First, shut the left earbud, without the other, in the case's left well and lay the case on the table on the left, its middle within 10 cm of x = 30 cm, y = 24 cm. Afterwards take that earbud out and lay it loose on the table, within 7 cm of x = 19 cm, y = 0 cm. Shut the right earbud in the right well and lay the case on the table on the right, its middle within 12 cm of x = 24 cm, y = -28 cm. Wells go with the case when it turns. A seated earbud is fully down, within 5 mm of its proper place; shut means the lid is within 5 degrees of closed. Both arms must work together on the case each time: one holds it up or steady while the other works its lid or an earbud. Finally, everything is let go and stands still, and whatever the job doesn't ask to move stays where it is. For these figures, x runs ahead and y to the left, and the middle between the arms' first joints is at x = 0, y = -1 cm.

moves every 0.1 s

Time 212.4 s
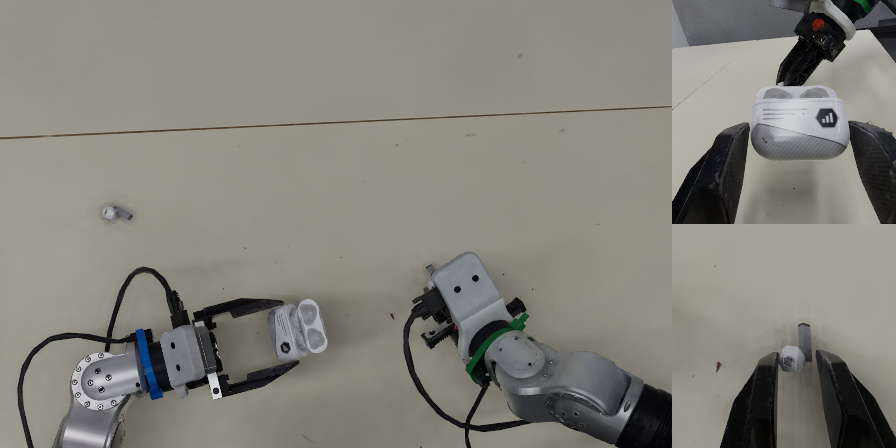C574 R527728300461569561581495558018e583682250 L490715284596507527526513404054e439702226

R496481494496480493500
R495482493495480493500
R495483492495480493500
R495483493496480492500
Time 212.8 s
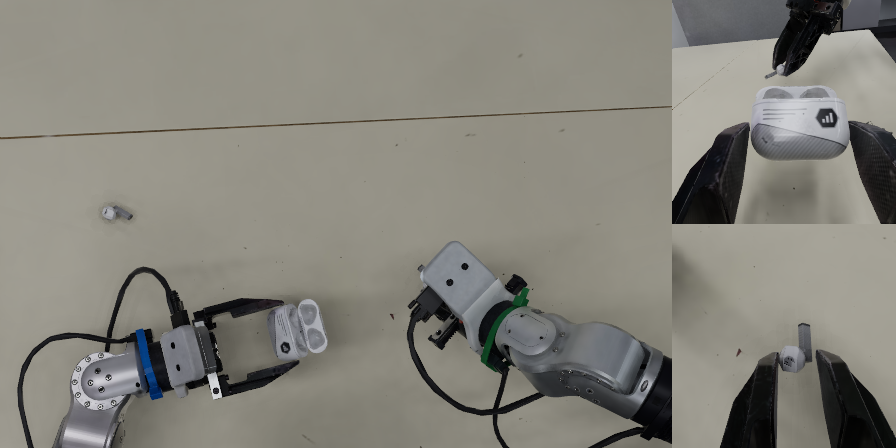C574 R525721298453575547563492577018e583674254 L490715284596507528526513404054e439702226

R494484493496480492500
R493485493496481492500
R494486494496481492500
R493487494496481492500
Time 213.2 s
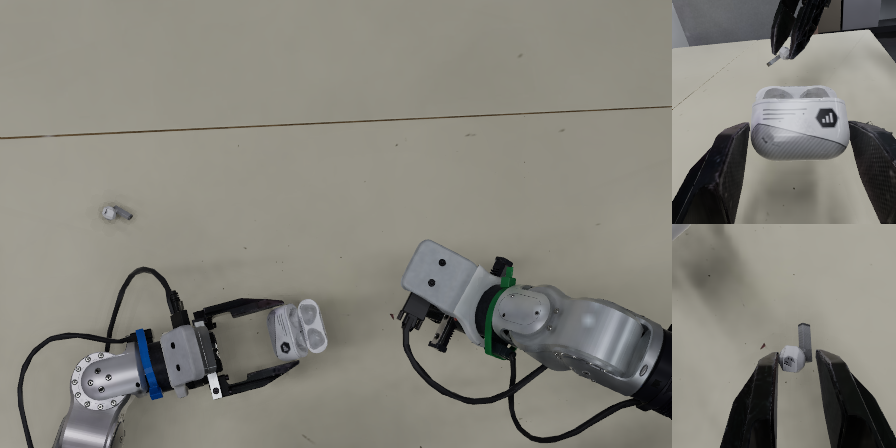C574 R521714295449580531541491591018e581669259 L490715284596507528526513404054e439702226

R492487495497481491500
R491488495497482491500
R491489496497482491500
R490490497497482492500
